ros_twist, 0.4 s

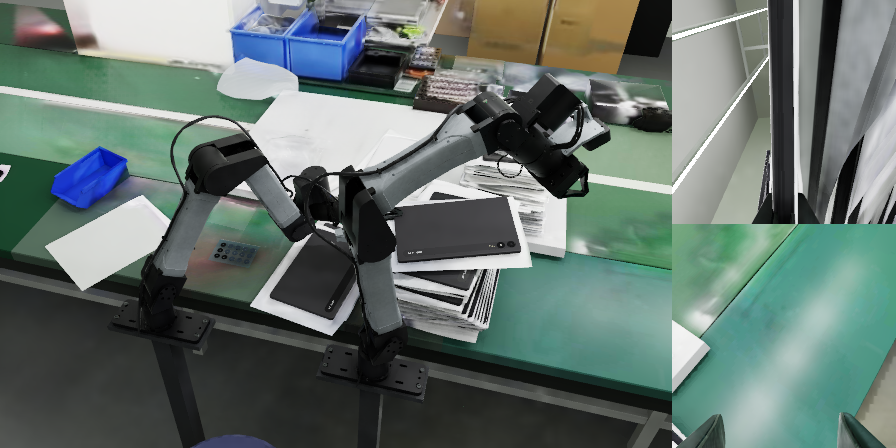R 199 -520 375, 43 -62 -65, -82 -57 0, 45. L 281 -207 169, -1 -99 11, 11 -11 -99, 7. Camera -739 -362 1007, 74 21 -64, 27 -96 0

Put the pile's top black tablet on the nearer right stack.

right_twist: {linear: {x: 0.000, y: 0.000, z: 0.000}, angular: {x: 0.00, y: 0.00, z: 0.00}}
right_gripper: {position: 0.046}
left_twist: {linear: {x: 0.002, y: -0.005, z: -0.089}, angular: {x: 0.22, y: 0.20, z: -0.02}}
left_gripper: {position: 0.023}
